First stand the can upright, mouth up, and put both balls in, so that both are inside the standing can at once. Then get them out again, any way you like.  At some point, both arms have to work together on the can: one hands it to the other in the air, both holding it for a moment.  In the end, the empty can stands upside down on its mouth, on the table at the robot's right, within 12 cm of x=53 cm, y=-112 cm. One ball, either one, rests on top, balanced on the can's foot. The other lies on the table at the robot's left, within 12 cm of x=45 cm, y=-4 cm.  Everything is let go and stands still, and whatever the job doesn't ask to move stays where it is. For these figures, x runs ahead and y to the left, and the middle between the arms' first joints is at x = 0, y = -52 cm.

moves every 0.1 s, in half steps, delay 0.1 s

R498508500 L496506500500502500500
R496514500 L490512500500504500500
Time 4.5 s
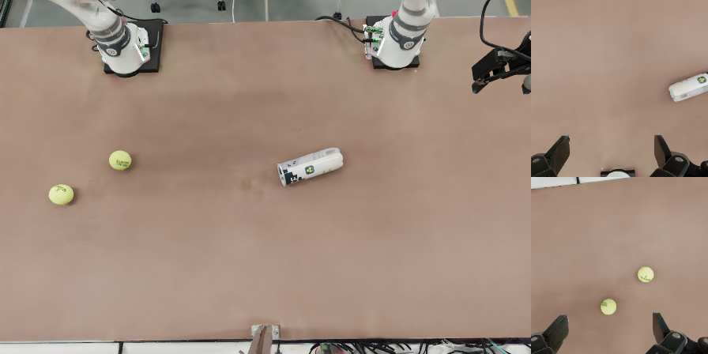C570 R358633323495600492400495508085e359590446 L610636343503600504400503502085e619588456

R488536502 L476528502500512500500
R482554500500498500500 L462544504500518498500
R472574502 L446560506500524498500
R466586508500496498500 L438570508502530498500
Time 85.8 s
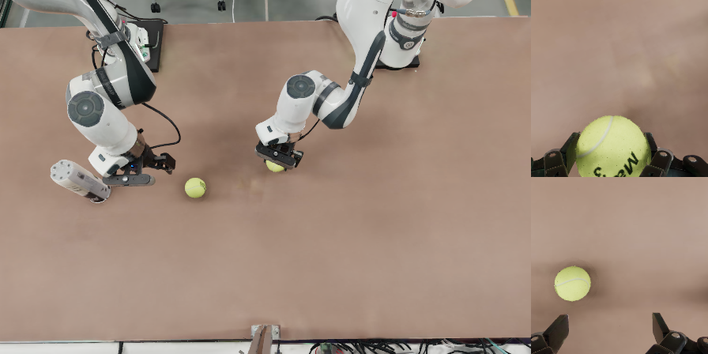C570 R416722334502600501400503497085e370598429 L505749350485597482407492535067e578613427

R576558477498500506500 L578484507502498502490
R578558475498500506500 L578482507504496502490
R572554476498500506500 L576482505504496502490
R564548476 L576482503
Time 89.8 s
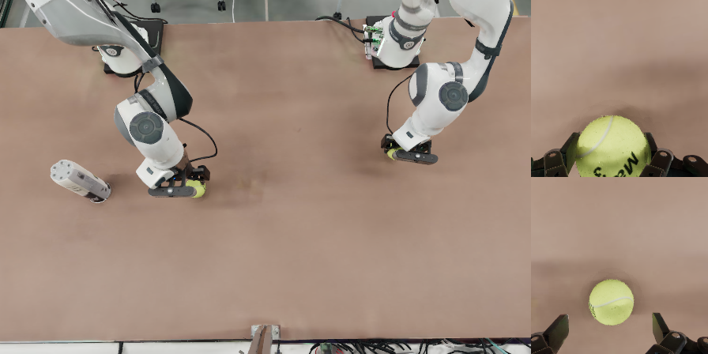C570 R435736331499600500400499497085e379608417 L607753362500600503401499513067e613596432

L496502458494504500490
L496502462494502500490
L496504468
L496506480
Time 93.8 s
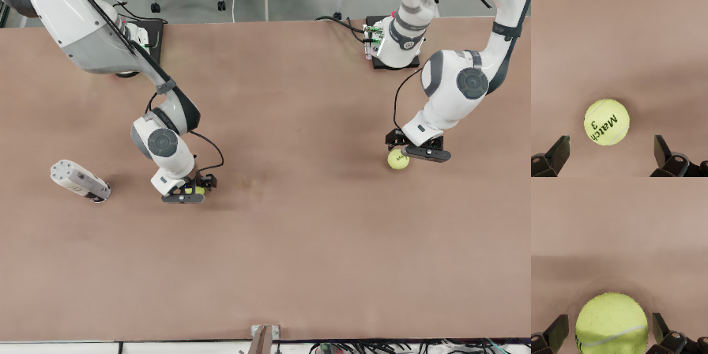C570 R437757332499600500400499497085e383617409 L605736356497600499401498515085e618592443

R496496506 L508472510502498494500
R496496506 L510478510502498494500
R496496506 L510482510502498494500
R496496506 L510486510502498494500
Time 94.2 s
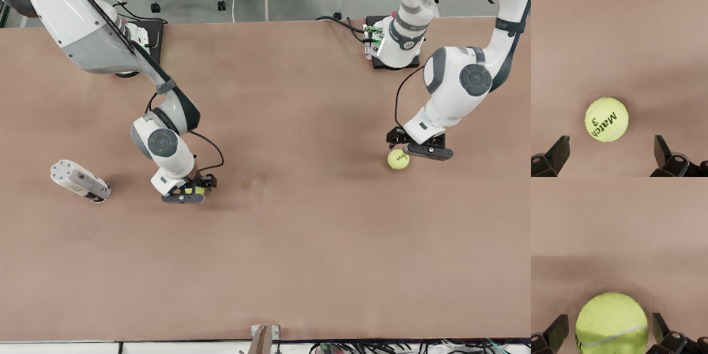C570 R437757332499600500400499497085e383617409 L605733356497600499401497515085e618591445

R496496506 L510490510502500492500
R496496506 L508492510502500492500
R496496506 L508492510502498494500
R496496506 L506492508
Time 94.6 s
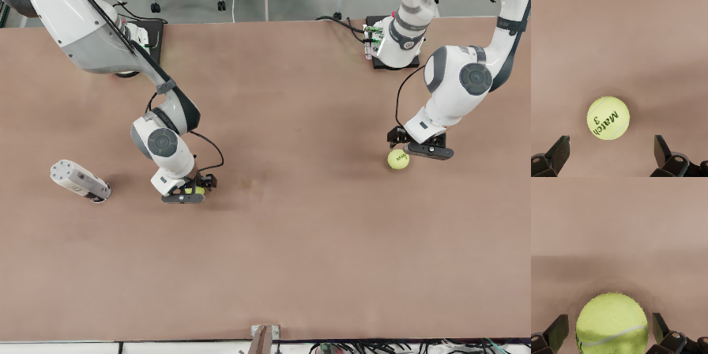C570 R437756331499600499400499497085e383617409 L606733356498600499401498515085e619591446

R496498506 L506492506
R498498506 L504496504
hold
hold
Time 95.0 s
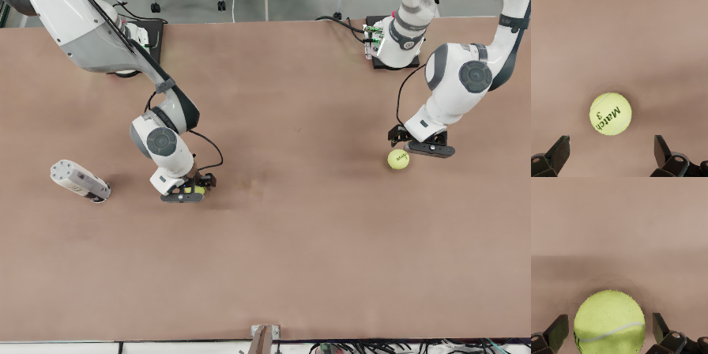C570 R436756332499600500400499497085e383617409 L606732357500600500401500514085e619590447

hold
hold
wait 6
R500502498502500498460
R500502498502500498460
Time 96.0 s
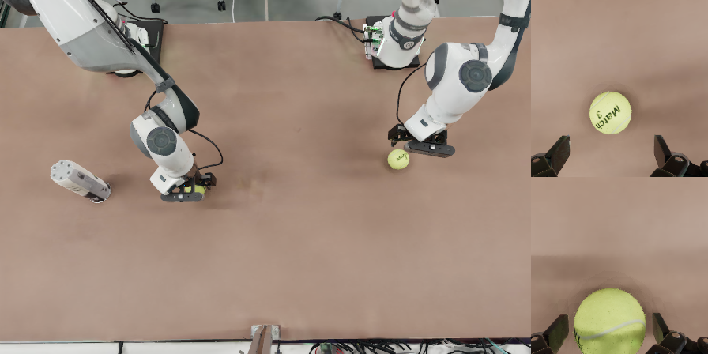C570 R436756332499600500400499497085e383616409 L606732358500600500401500514085e619590448

R502502498500500498460
R502502498500500500460
R504502498500500500460
R504502498500500500460
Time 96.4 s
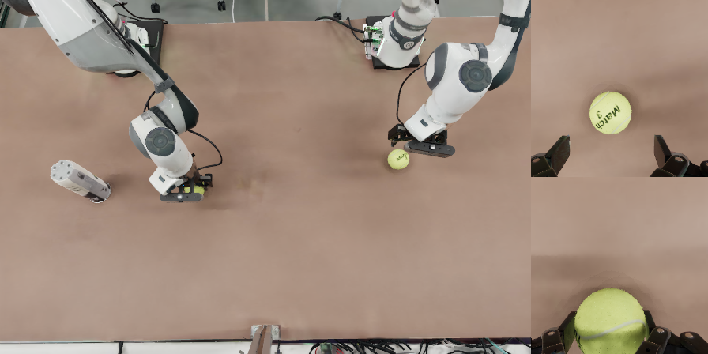C570 R436756332499600500400499498067e382616409 L606732358500600500401500514085e619590448

R504502498500500500460
R504502498
R504502498
R504502498
R504502498
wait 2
